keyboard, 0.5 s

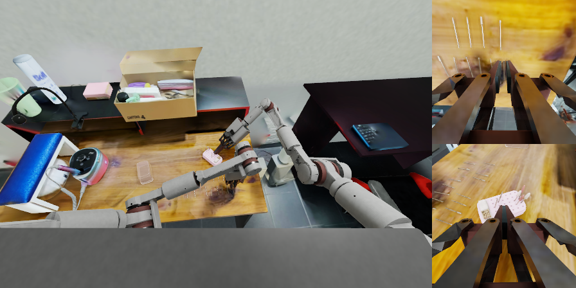R 10 731 470, -63 71 -31, -44 0 90, 0. L 81 748 305, -1 100 4, 99 0 13, 9. Base. Head 0 55. Camera 774, 1 82 58, 100 -1 0

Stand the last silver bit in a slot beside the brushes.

L> f6 w1 k2
